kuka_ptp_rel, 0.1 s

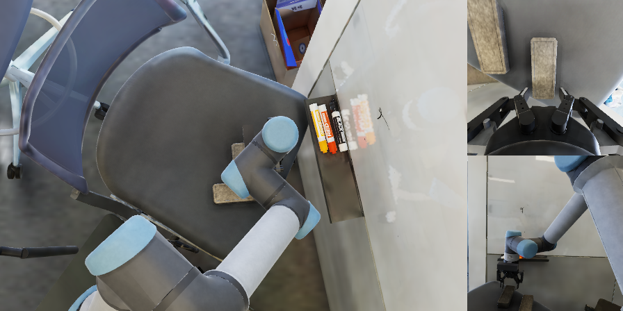R joints -187 -61 110 -141 -89 -139, 587 72 1, 5 1 -100, 74 67 4, 66. Camera 349 25 1410, 11 8 -99, 60 -80 0

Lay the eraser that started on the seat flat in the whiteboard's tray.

PTP_REL {A1 0.02, A2 -0.03, A3 0.08, A4 -0.13, A5 0.00, A6 0.03}
GRIP(25.9)
